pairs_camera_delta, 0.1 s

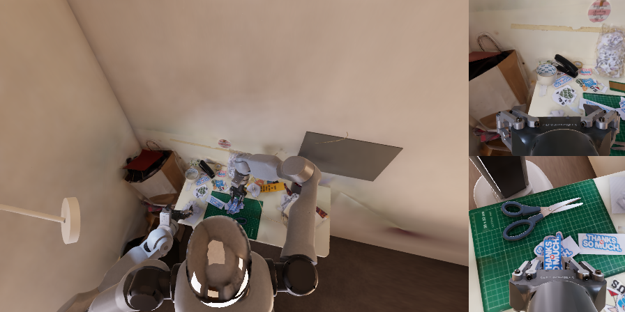R 3 266 1397, -17 78 60, -87 -41 28, 31. L -261 239 1273, 10 -33 94, 99 8 -8, 102. Camera 1333, 0 -57 -82

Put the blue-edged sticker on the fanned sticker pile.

R: position x=-2 y=+1 z=+5 rotation rx=-0.1 ry=+0.0 rz=+0.5 grip=-17
